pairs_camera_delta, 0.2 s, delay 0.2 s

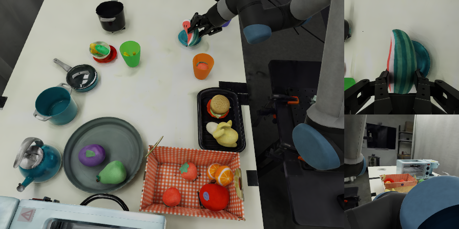R 94 -332 950, -57 21 79, 82 14 55, 40. Camera 750, 1 -46 -89

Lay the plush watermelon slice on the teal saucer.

position x=+0 y=+4 z=+6 rotation rx=-0.2 ry=-0.1 rz=+0.0 grip=-40
